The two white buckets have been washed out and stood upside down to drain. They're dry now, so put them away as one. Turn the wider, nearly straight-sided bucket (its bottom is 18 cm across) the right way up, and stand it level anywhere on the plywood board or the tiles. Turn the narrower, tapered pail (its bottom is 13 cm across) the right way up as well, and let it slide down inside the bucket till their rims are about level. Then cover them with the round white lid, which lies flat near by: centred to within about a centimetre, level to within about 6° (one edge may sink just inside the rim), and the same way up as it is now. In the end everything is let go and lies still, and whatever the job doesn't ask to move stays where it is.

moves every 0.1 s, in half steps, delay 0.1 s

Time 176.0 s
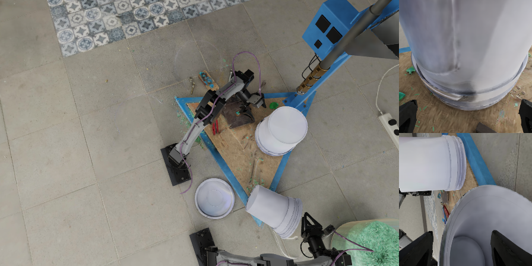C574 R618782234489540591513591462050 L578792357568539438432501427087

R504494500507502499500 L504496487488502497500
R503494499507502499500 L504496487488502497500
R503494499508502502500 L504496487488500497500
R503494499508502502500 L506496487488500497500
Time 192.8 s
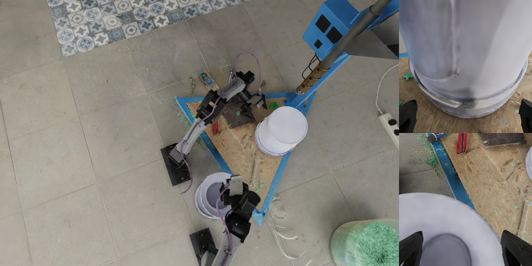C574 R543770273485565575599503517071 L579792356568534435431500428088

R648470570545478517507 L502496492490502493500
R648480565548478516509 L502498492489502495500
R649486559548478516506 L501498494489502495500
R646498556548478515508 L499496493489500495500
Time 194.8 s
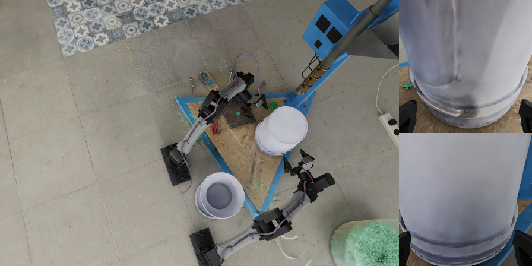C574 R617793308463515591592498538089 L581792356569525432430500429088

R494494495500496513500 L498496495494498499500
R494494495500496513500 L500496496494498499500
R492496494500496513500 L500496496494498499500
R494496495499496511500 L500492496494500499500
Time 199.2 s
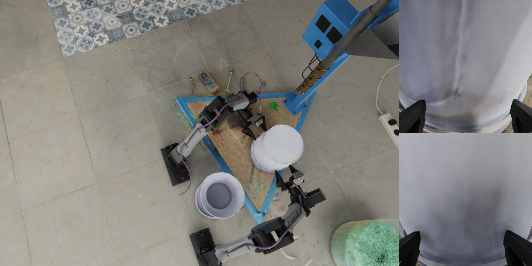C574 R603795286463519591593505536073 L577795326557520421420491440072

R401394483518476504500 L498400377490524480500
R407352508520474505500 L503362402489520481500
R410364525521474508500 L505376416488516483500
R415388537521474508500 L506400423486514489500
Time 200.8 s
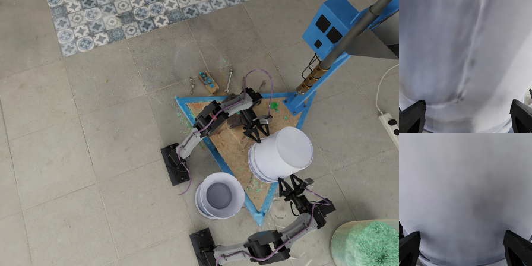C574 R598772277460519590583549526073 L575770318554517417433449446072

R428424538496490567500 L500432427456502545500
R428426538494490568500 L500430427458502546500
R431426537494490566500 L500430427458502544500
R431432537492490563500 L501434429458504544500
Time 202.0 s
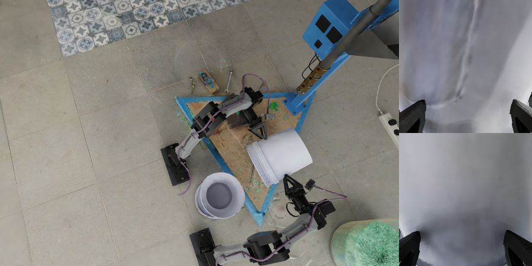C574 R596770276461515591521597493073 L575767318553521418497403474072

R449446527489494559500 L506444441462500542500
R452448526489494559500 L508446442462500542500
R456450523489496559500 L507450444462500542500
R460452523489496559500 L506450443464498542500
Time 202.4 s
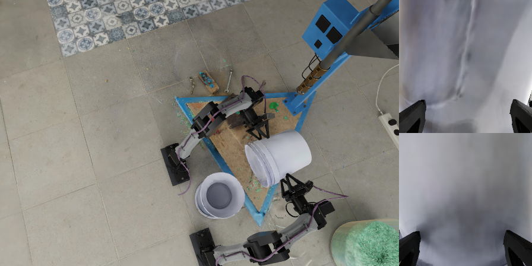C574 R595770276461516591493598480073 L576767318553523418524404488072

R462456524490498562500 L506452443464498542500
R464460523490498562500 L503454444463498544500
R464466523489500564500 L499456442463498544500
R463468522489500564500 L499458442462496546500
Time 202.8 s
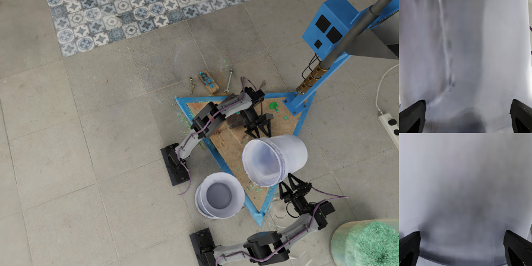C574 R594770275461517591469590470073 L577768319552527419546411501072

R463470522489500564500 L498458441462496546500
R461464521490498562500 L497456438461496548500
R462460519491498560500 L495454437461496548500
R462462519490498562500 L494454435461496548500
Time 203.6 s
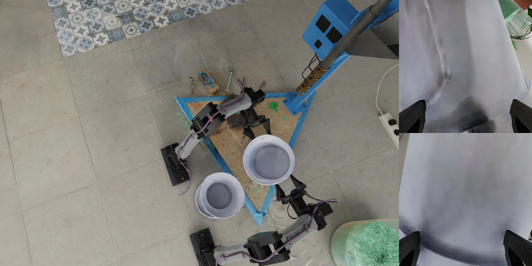C574 R592771273461518590429556458073 L576771319549535420580445525072

R459474520485500564500 L488454428463496553500
R457478519482500565500 L487458427464496556500
R455490518480500564500 L485462426466498557500
R455502518478500563500 L488468425466498557500
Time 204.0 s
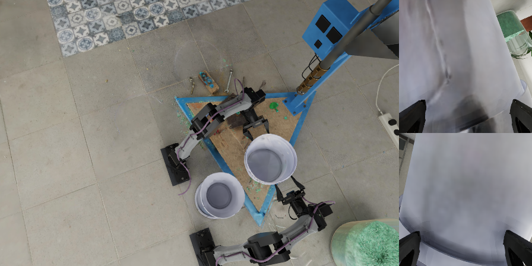C574 R592772273461518590416534457073 L575773319545542422588467533072

R460528514483498549500 L489496432470498543500
R467548513488498534500 L489524439475500532500
R472548513493496523500 L490530442476502522500
R478552509496498518500 L494534453481502515500
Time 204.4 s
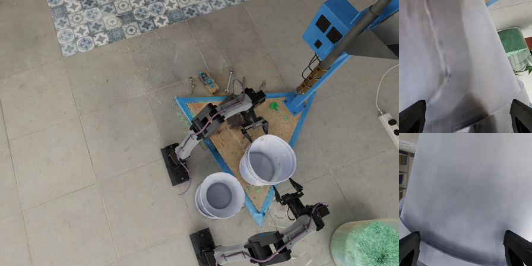C574 R590777272461520590412519457073 L573776318541547422591481537072

R488548505498500513500 L500538464484502510500
R486534506498500513500 L501528465485500508500
R488528507499498511500 L502524468486500506500
R490528506500498509500 L504524473489502504500
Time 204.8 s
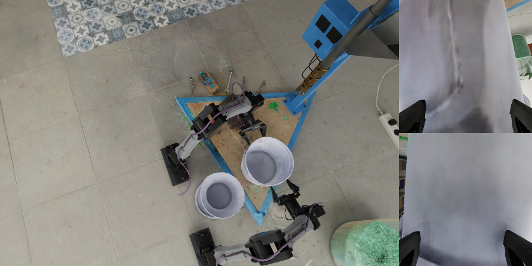C574 R590783271461520590411516457073 L572783317540547421592486538072

R496528498497500510509 L502520487494500504509
R503522490498502508509 L499520497496500503509
R501512489499502506505 L496514498498500504505
R504504482499502506509 L490510506496498505509
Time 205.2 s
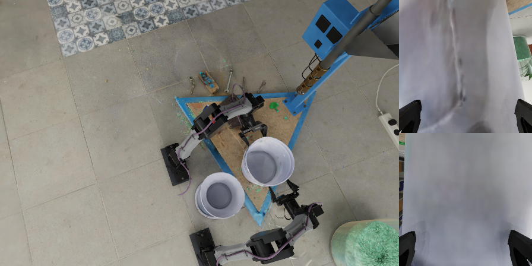C574 R590787271460520589411514457081 L573785317539547421592486537080

R507502477499502506509 L488508510496498505509
R509500473498502508505 L485506513496500505505
R508498470498504508500 L483504516
R507496468496504509500 L483498516
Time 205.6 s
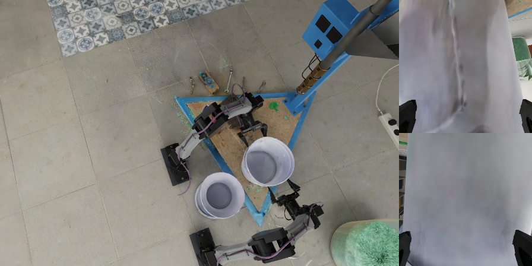C574 R591787270460520589411516456089 L573786318539546421592486537089

R506496470496502509500 L482498514
R506498474496502509500 L483498512
R502502479495502511500 L484500506497502505500
R496502480495502511500 L486500502497500505500
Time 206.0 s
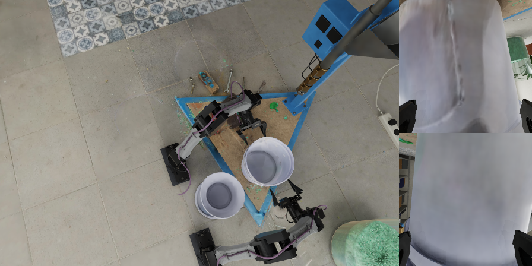C574 R593787268461519590411517457089 L572786321540546421591485538089

R496500485495502511500 L486500497497500505500
R498502486495502511500 L488502497499500506500
R498502486495502511500 L488500497499500506500
R498502486495502511500 L488500497499500506500
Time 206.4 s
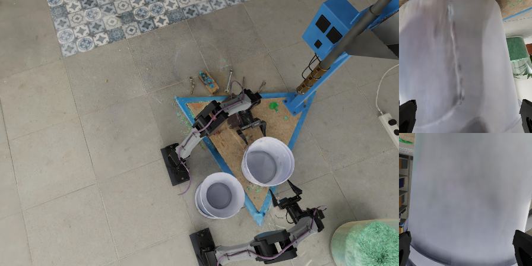C574 R592787267460519590411517457089 L572786321540546421591485538089

R500502487495502511500 L488500497499500506500
R500500487495502511500 L488500497499500506500
R502500487495502511500 L488500497499500506500
R500500487495502511500 L488500497497500505500
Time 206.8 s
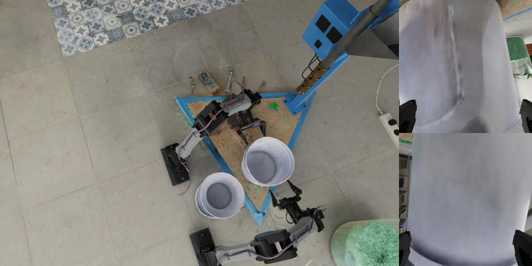C574 R592787267460519590411517457089 L572786321540546421591485538089

R500500487495502511500 L488500497497500505500
R500500487493502510500 L490500497
R500502487493502510500 L492498498
R500502487494502508500 L494500499
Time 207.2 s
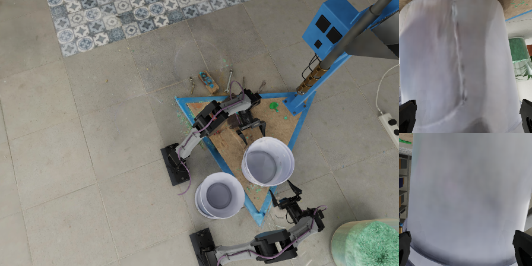C574 R592787267460519590411516457089 L571786321539546420592487538089

R500502487494502508500 L494498499
R500502487494502508500 L494500499
R500502487494502508500 L494498499
R500502487494502508500 L494498499
R499500488496502509500 L494500499
R499500493497502507500 L494500499
R499500497497502505500 L494500499
L494498499
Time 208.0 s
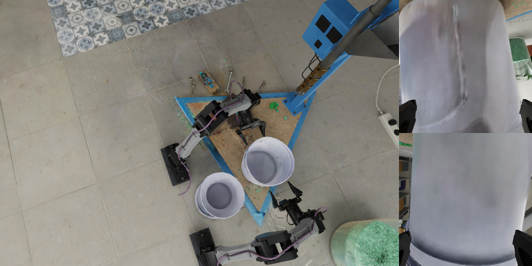C574 R592787266460520590411514457089 L571786321539546420592487538089

L494500499
L496498500
L496498498
L496498498
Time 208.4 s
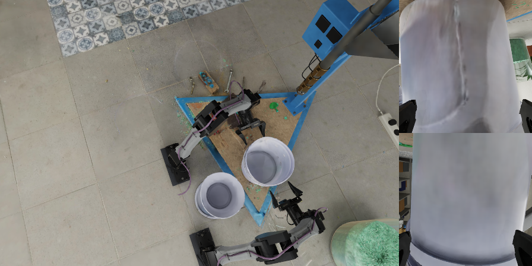C574 R592787266460520590410512458089 L571786321539546420592488538089

L496498498
L496498498
R498496499 L496498498
R498496499
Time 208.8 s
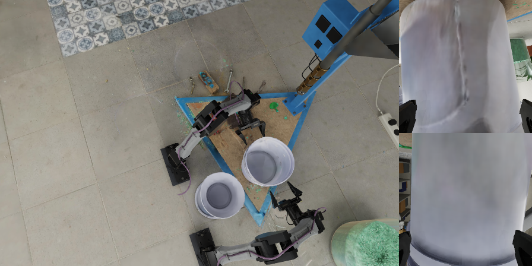C574 R592787266460520590410511458089 L570786321539546420592488538089

R498494499
R500494500
R500494500
R488484465492494480500 L481486520512506495500
R476476431484488465500 L464476538523510489500
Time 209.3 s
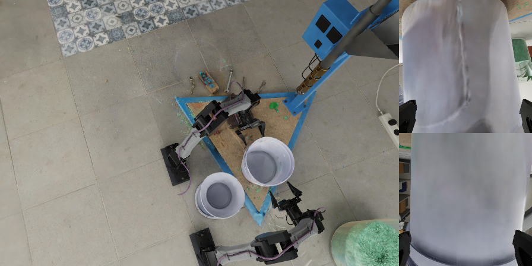C574 R592788265460521589410511457089 L570786321538546420592489537089

R445462402471478437492 L441468544542522478500
R423446394463468415492 L428460543560532469500
R401440412458454399483 L418458527569542463500
R402446432453446391488 L413468515574550462500
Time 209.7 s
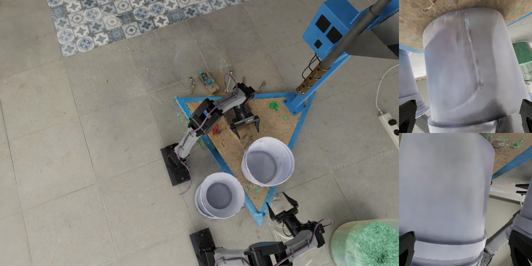C574 R582781249463547580422531445076 L560781328537559429593470524089

R401458452450438391483 L412480511574554467500
R401466461449434395489 L417488511574556467500
R405468467451430399486 L421488513574560467500
R407468466453430399492 L426484515575562465500
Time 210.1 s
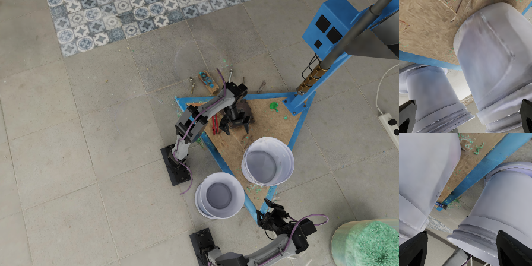C574 R563771244474580555467546418056 L545776326532576443588454488089

R413472464456430399494 L430480517577564464500
R419472461460428398500 L431478518577566464500
R435484460468434402500 L428476516579568465500
R452492461473438405500 L429472519581572466500
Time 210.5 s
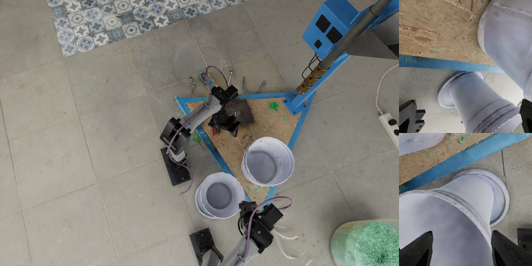C574 R543765240499594534524533409051 L531771325531587462571452448089

R482512469480456426500 L434476521577566471500
R508520484489472441500 L442476523572562475500
R528514498497490461500 L469488523550544484500
R529502510500496473500 L493496523531530491500
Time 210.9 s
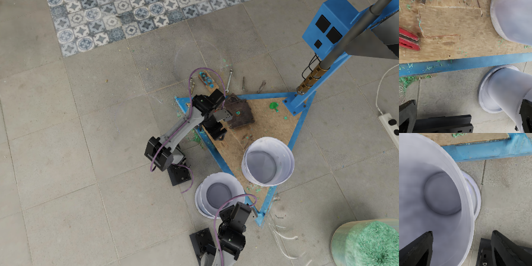C574 R537770234518595525549514414051 L519766324535592483546467418089

R525486517505496480500 L509504522518518495500
R521484517507496486500 L512506521511510496500
R516486517506496487500 L513504520509506495500
R514486516506496487500 L515502520509504495500
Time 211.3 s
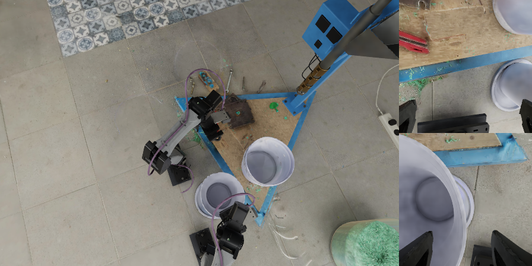C574 R539770234521594525550512414051 L518766325535593484541470414089

R513486515505498489500 L515502520507502495500
R513486515507496490500 L515502519506502496500
R513486515507496490500 L515502519506502496500
R513486515507498490500 L515502519507502495500
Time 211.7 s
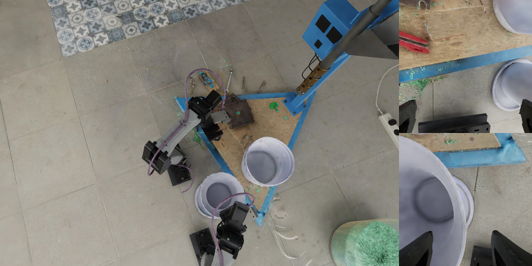C574 R539770234522594525550511414051 L518766325534593484541470414089

R511486514507498490500 L515502519507502495500
R511486514507498490500 L515502519507502495500
R511486514507498490500 L515502519507502495500
R511486514507498490500 L515500519507502495500
R511486514507498490500 L514502516506502496500
R512488512506498492500 L513502515506502496500
R509490509505498494500 L513502515506502496500
R506492505 L513502515506502496500
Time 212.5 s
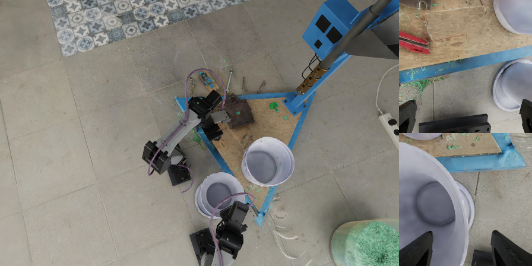C574 R540769236525593527551511414051 L518766325535593485541471414089

R505494504 L512502512
R504494502 L512502512
R504496502 L512500512
R504496502 L512500512
R502496501 L512500512
R502496501 L512500512
R502496501 L512500512
R502496501 L512500512
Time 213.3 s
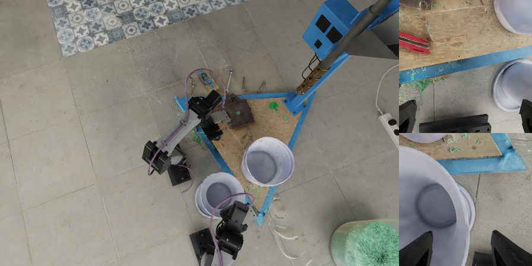C574 R540769236525593528551512415051 L518767325535593485541471413089

R502496501 L512500512
R502496501 L509500509
R502496501 L505500507
L503498504
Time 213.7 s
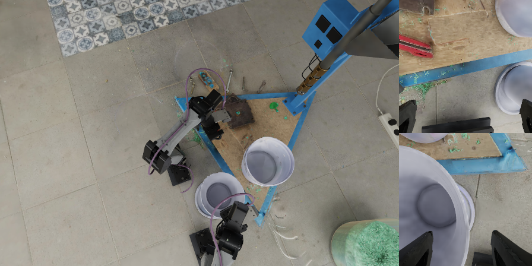C574 R540769236525593528551511415051 L519767327536593487540472413089

hold
hold
hold
hold
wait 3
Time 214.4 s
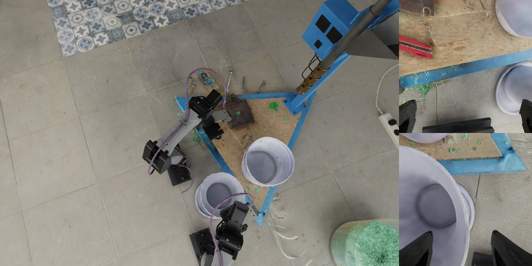C574 R540768236525593528552511415051 L519767327536593487540472413089

hold
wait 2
R504530502
R505560503
R504576502
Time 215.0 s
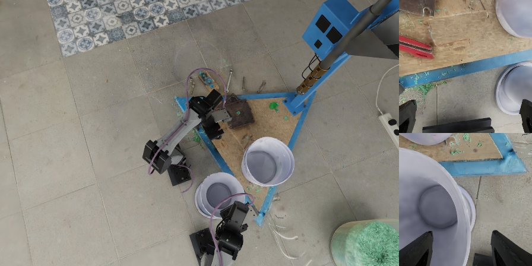C574 R541770237526592530552512416051 L519767327536593487540472413089

R503576499
R503548504
R502532505
R501520503500500500460
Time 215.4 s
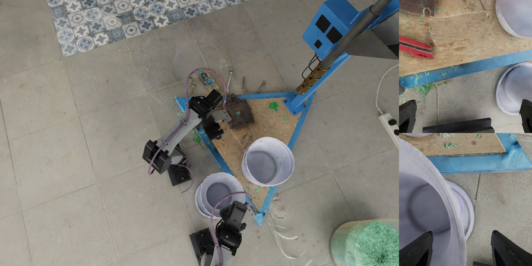C574 R541778237526592529552512415051 L519767327536592487540472413089

R498518499499500502460
R498518495496500503469
R496520494496500503489
R496520494
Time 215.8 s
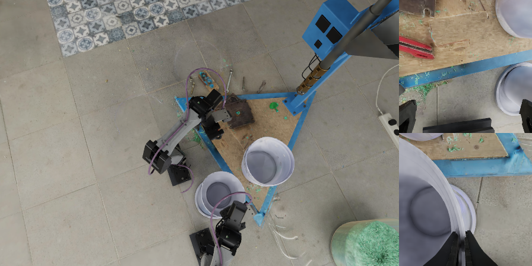C574 R541778237527592530553512416005 L519767327536592487540472413089

R495520493496500505500
R495518493496500505500
R495520493496500505496
R495520493496500505496
R495520493496500505496
R495520493496500505496
R495518493496500505496
R495518493496500505496
R496518494496500505496
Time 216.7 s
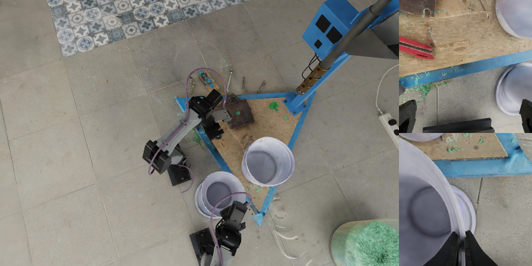C574 R541778237527591530552512416005 L519767327536592487540472413089

R495518496496500505496
R495518496496500505496
R495518496496500505496
R495518496496500505496
R495518496496500505496
R495518496496500505496
R496484503500502504496
R498452513507502503496
R498406513518504504496
R495366511529506505496
R495334506542508500496
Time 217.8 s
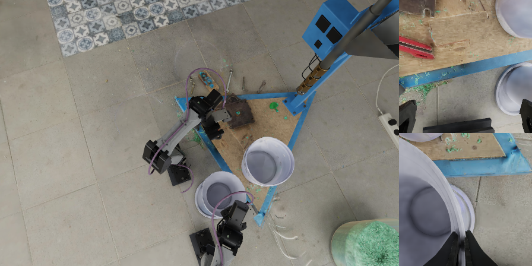C574 R542772237526592530551514415005 L519767327536592487540472413089

R488322501547508499496
R488324492546510493496
R488328488542510491496
R496330489541512489496
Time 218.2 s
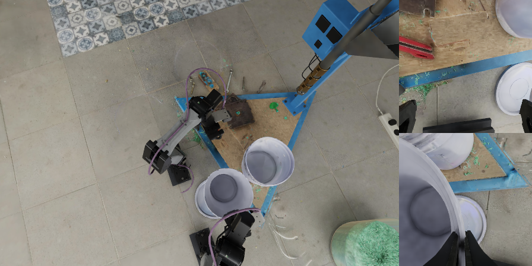C574 R543750237531584544548526416005 L519767327536592487540472413089

R503330490541514489496
R518332500544516488496
R530334506545518486496
R553344524546518487496
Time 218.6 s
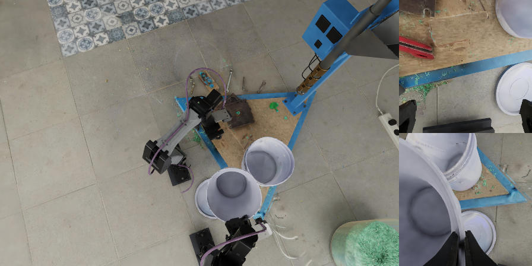C574 R546723234543572555544537418005 L519767327536592487540472413089

R567352541546518487496
R586384566540516491496
R597404585537512493496
R603438599530512499496
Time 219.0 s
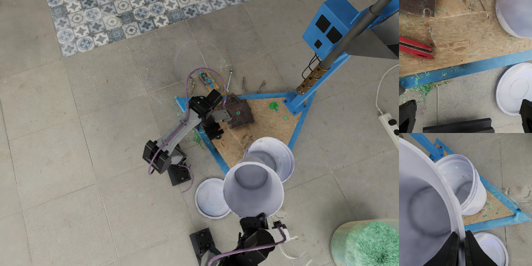C574 R557712239550566556536543417005 L519767327536592487540472413089

R605458604524514501496
R589484601515512505496
R581504595507514508496
R566534583497514510496
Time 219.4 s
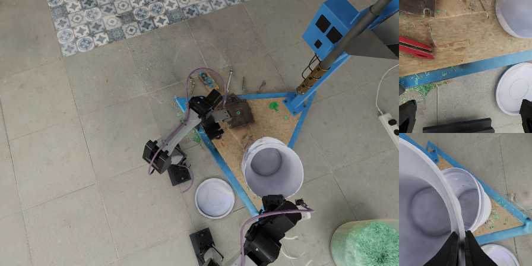C574 R574717254547573550526543414005 L519767327536592487540472413089

R551558569489514513496
R535576561484510514496
R531580560482506514496
R527582553486504511496
